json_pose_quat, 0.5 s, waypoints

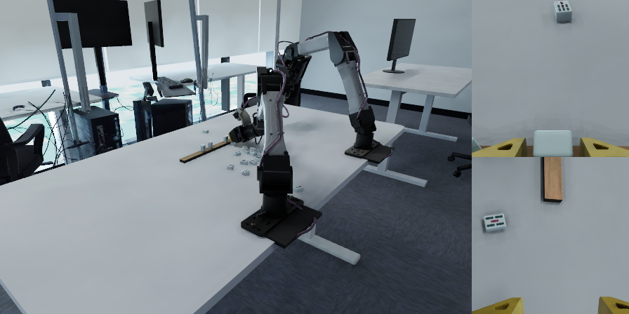R 422 -303 146, 20 62 -76, 96 2 27, 38. L 446 -46 26, 92 3 -39, 4 -100 0, 26. Camera -396 932 476, 60 -70 -39, -76 -65 0
{"right": {"position": [0.422, -0.303, 0.146], "rotation": [0.141, -0.623, -0.700, -0.319], "gripper": 0.038}, "left": {"position": [0.446, -0.046, 0.026], "rotation": [0.011, -0.834, -0.015, -0.552], "gripper": 0.026}}

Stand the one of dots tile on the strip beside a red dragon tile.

{"right": {"rotation": [0.142, -0.623, -0.699, -0.320], "gripper": 0.039}, "left": {"position": [0.425, -0.047, 0.070], "rotation": [-0.017, -0.835, -0.004, -0.550], "gripper": 0.025}}
